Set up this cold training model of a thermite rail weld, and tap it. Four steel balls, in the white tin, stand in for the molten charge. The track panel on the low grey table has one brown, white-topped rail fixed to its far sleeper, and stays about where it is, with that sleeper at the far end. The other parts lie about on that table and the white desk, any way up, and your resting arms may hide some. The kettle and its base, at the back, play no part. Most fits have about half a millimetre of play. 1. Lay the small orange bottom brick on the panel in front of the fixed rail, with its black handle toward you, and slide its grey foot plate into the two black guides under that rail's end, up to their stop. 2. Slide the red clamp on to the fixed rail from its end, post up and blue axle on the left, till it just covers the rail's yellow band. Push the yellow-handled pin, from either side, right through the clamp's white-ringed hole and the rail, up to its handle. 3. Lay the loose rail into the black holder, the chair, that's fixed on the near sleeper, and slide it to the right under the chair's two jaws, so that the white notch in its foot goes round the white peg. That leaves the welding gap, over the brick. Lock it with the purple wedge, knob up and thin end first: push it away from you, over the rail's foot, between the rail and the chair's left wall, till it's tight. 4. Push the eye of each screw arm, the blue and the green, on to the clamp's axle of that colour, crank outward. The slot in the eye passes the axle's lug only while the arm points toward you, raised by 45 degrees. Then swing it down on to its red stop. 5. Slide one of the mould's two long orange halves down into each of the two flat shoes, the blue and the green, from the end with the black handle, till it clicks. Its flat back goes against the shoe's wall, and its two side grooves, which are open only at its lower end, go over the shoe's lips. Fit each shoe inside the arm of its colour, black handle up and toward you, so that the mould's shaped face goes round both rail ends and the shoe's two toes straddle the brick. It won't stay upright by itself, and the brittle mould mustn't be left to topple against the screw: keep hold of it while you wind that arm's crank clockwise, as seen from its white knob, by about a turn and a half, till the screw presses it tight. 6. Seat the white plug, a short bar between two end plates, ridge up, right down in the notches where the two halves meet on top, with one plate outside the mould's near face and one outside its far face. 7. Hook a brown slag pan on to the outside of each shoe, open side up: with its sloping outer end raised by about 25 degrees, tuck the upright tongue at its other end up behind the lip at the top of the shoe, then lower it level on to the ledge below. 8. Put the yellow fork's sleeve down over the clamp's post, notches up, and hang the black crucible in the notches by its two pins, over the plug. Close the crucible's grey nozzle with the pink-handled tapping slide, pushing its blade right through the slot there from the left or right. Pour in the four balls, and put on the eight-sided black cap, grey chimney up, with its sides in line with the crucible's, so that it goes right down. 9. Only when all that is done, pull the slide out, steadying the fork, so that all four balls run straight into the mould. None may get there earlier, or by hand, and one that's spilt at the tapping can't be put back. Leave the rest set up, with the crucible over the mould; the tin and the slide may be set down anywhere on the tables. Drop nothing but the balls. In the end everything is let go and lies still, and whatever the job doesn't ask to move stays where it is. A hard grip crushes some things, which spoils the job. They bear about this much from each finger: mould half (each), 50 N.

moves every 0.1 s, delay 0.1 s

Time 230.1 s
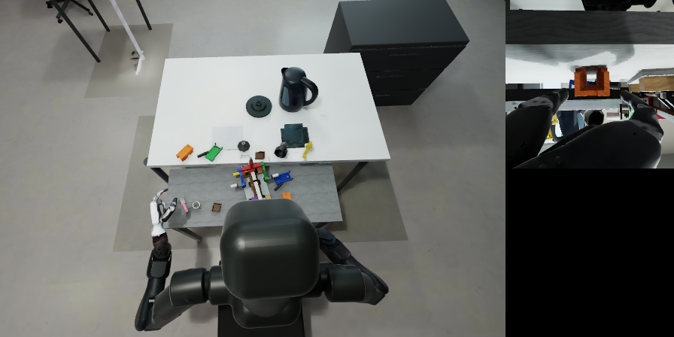C567 R539788315490545589401499489058e606749233 L407734319569499572434457562044e402747210

Le505504499
hold
L499502501
L499502501
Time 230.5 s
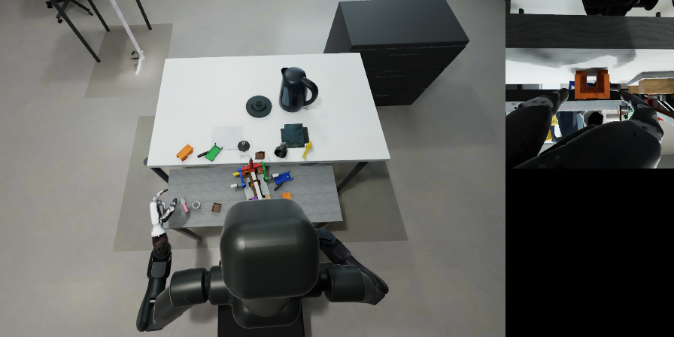C567 R539788315490545589401500489058e606749233 L407734319570498572434457562044e403747210

hold
hold
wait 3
R498502505
R496504511499499500500
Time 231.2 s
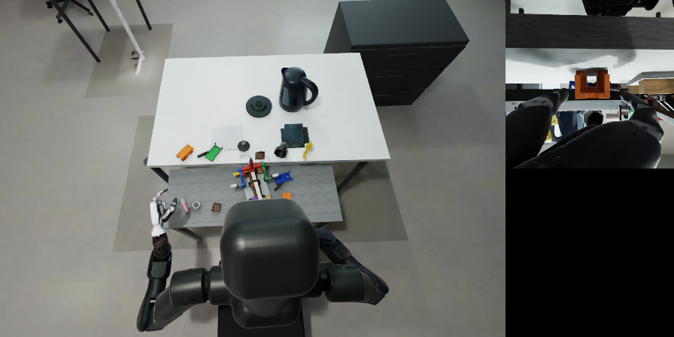C567 R539788315490545589401500489058e606749234 L407735319569498572434458562044e403748210

R496504514
R496502515
R496503512501500501500
R496503510
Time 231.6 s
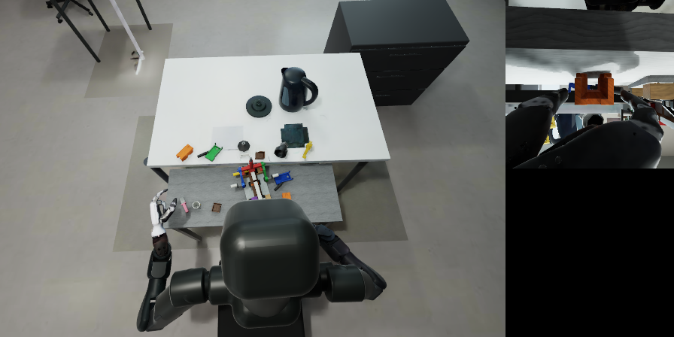C567 R539790320490545589401501488058e605750237 L407735319569498572434458562044e403748210

R497502506
R497499503
R498499501500500501460
R498499501500500501460
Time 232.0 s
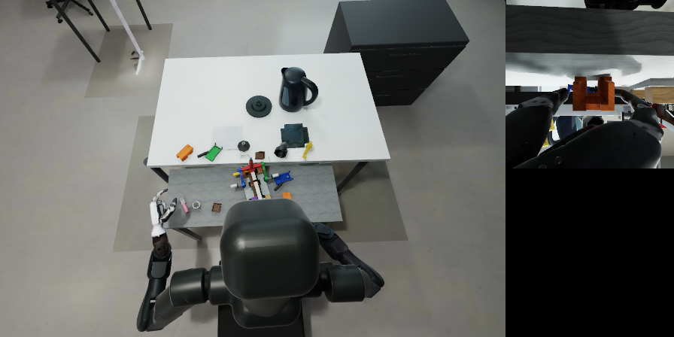C567 R539791321490544589401501489050e604751239 L407735319569498572434458562044e403748210

R498499501500500501460
R498499501500500501467
R498499501500500501467
R499499500500500500467
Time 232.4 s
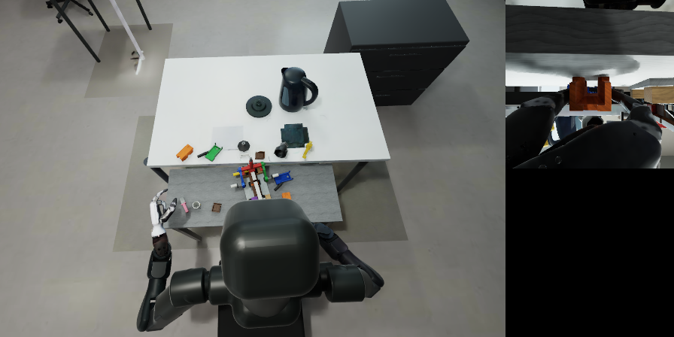C567 R538791322490544589401501488038e604751239 L407735319569498572434458562044e403748210

hold
hold
R502497500
R504494499
R503489499
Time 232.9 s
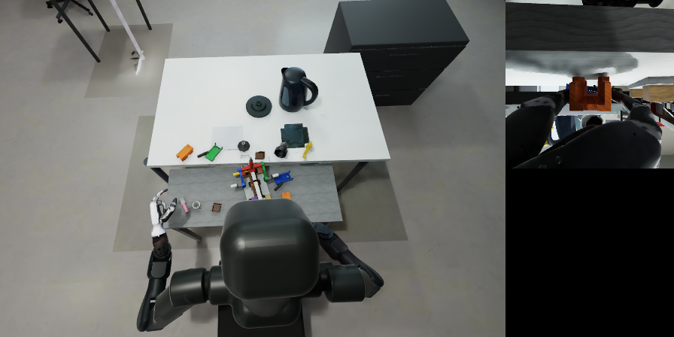C567 R538790321489544589401500488038e604751239 L407735319569498572434458562044e403748210

R503486499
R503482500
R502479500
R502486500e512491505
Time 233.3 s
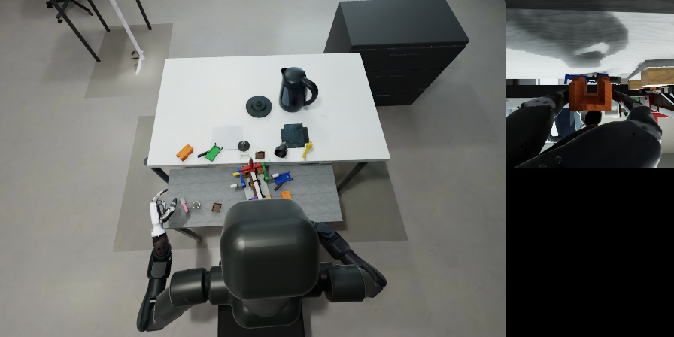C567 R537784321489544589401500488038e606749239 L407735319569498572434458562044e403748210

R502494499e509493505
R502500499
R503500501
R502499501
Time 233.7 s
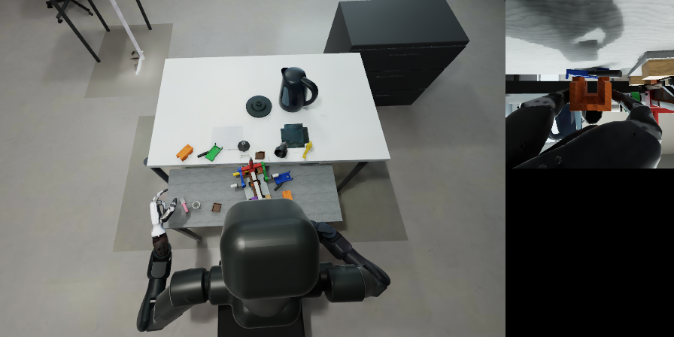C567 R538782321489545589401500488038e608747240 L407735319569498572434458562044e403748210

hold
hold
hold
hold
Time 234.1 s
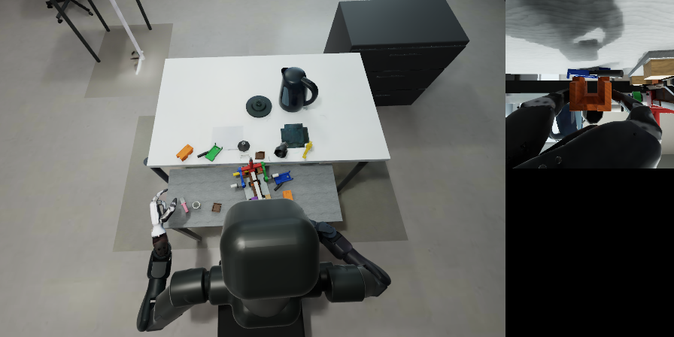C567 R538782321490545589401500488038e608747241 L407735319569498572434458562044e403747210

hold
R490491503503496501490 L508497503498505501500
R481483507506492502490 L517493505496510501500
R473475509510490504490 L523490505495514502500
R471472511512489504490 L526488504496515503500
R477479508508491503490e498501520 L520491503497512503500e492496508
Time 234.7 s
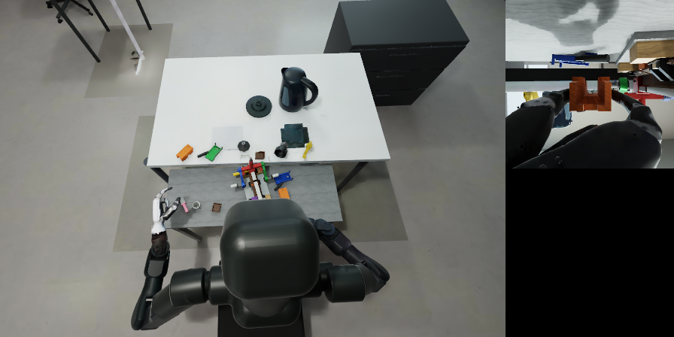C567 R532776323480537591402499479038e608747245 L412733321577502563442462572044e399745211

R477479508508491503490e497500522 L521493502497512502500e494498509
R474476508511490503490 L522492502497513501500
R479480507509492502490 L519494502497511501500
R478480507509491503490 L521495502497512502516
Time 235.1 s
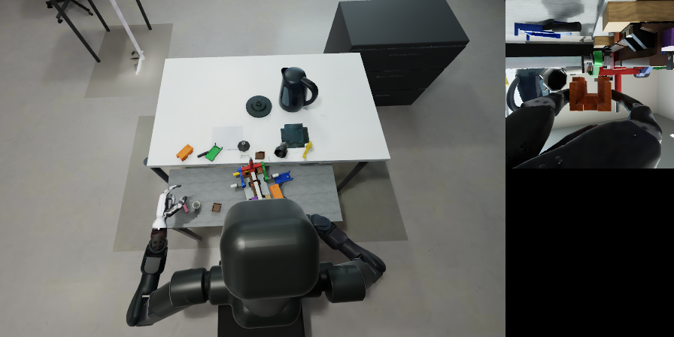C567 R523768325467525591406497467038e606748252 L420732322587506549455466583045e395743215

R474477507511489503490 L526497502496514502516
R479481506508492502490 L521497502497511502510
R478479506509492503490 L522497504498512502500
R475476505511489503490 L527500505497515502500
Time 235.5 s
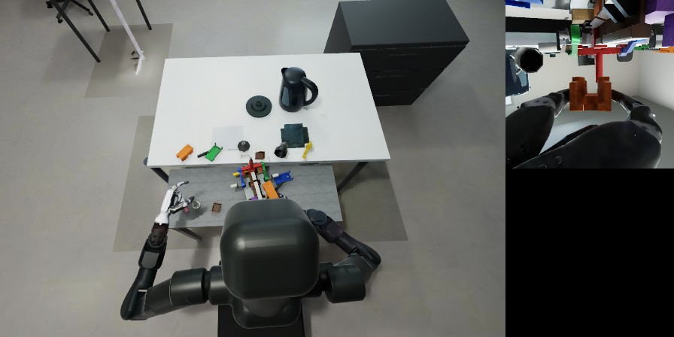C567 R516760327456513589410498456038e604748259 L428731323593510535469470590058e391740220

R480481505509492503490 L521499504498511502500
R481478505510492503490 L520499508498511502500
R478475502511490503490 L526501511497515502500
R483481502508493502490 L520500509498511502500
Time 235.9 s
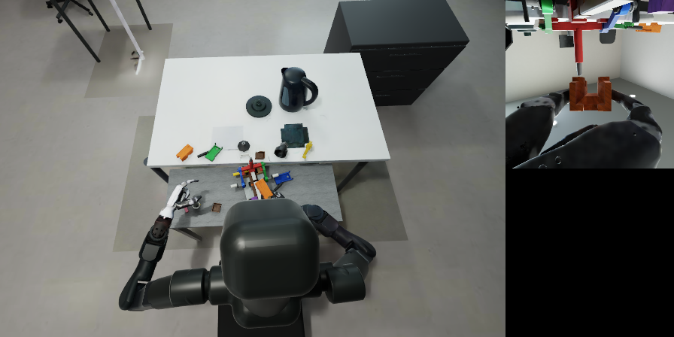C567 R508753327445500583417500445038e600749265 L437732325598512517486474596058e388739228

R485482502508494501490 L520498513499511503500
R484482499509492501490 L526501516497514504500
R489487500506494501490 L533499521497517504500
R494494502503498501490 L534495523497517504500
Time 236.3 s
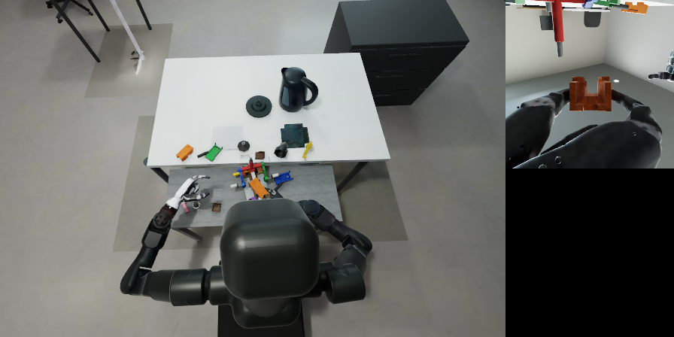C567 R503746327437491577422504437038e598748271 L446733330599516499505479598058e387739240

R498499501 L521495516499511503500
R498501499 L523495514499511502500
R498501499 L528499514497514502500
R499501499 L536499514496518501500
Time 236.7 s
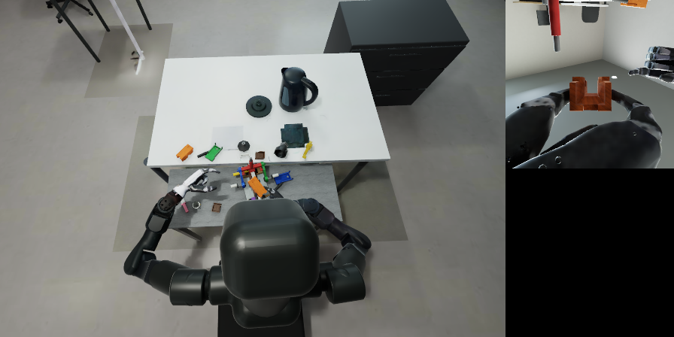C567 R502745328437489577422505437038e597748272 L455733336596520481523484596058e389738256

L537498514497518500500
L537501510497517500500
L538503506497517499500
L538504501497518498500
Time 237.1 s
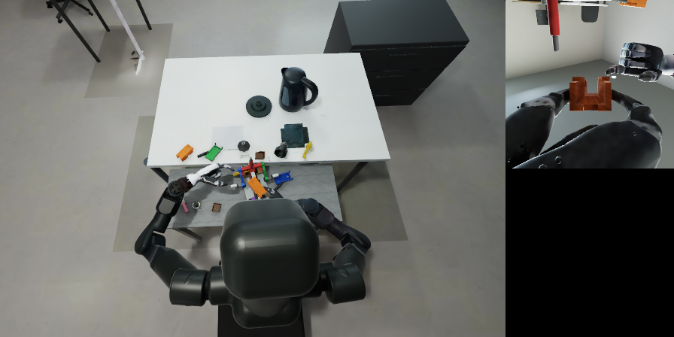C567 R502745327437489577423505437038e597748272 L468735341589518457545490589059e396737273

L537505500497517498500
L525502500499511499500
L521502499499509499500
L519503496499510500500
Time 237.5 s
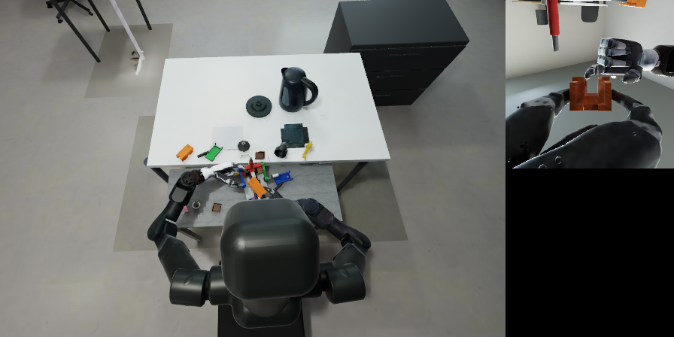C567 R502745327437489577423505437038e597748272 L480737341579513440561492579059e405738284

L518505497499510500500
L517503497500508499500
L514502498500506499500
L511502497500505500500
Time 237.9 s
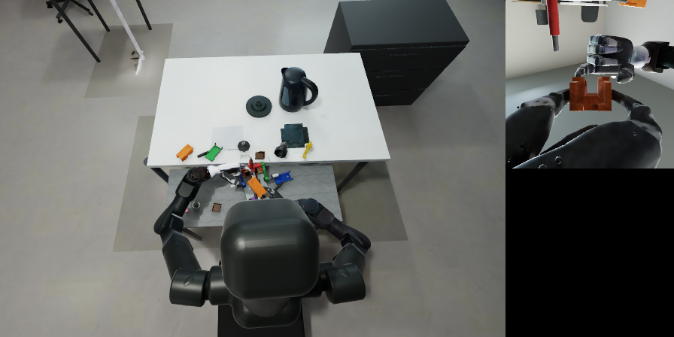C567 R502745327437489576423505437038e597748272 L486739340572512431569494572059e410738289

L509502498500505500500
L508502498500504500500
L509501498500504500500
L509501497501504500500
